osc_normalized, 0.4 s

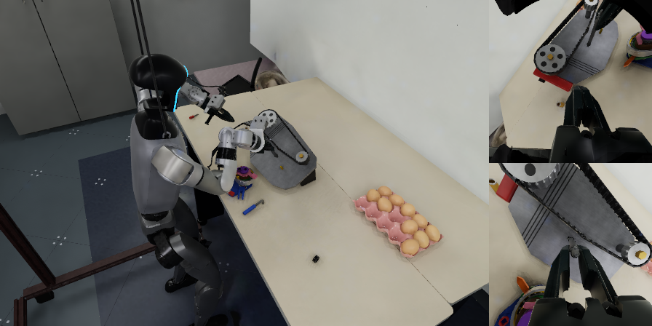R 350 0 114, 67 33 -66, 64 -72 29, 11. L 278 168 139, 70 -47 -54, -71 -55 -44, 0. Camera -68 -805 863, 28 68 -67, 93 -38 0

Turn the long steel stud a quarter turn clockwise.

[0.014, 0.002, -0.032, 0.006, 0.001, 0.000, 1.00, 0.000, 0.000, 0.000, 0.000, 0.000, 0.000, 1.00]
